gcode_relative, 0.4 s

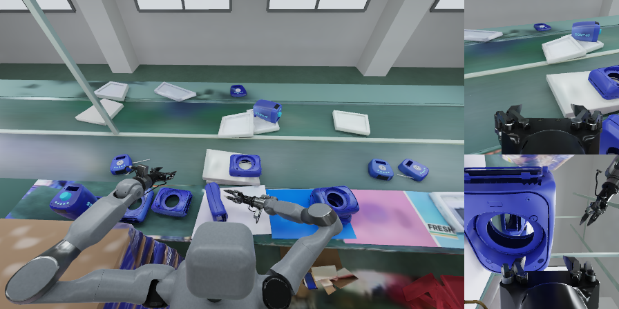R 505 13 155, 28 96 -1, -1 1 100, 69. L 544 329 337, 79 -20 -57, -26 -97 -1, 88. Camera -64 -68 1191, 65 4 -76, 4 -100 -1

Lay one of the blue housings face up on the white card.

T1 G91 G1 X-17.9 Y48.5 Z0.3 A0.5 B-0.4 C-0.6 S67.8
